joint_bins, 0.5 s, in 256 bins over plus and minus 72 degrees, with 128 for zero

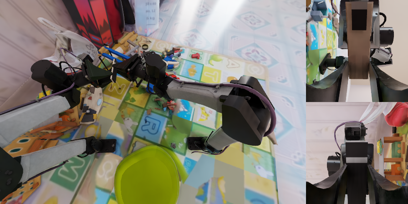R joints 46 113 72 40 -14 90, 347 158 250, 50 86 -2, -2 -1 -100, 30. L joints 8 82 35 46 73 -89, 306 181 250, 42 -91 0, 0 0 100, 30. Camera 62 7 571, 34 -3 -94, -2 -100 2

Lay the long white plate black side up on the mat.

128 128 128 127 128 128 0 130 127 127 128 130 128 254
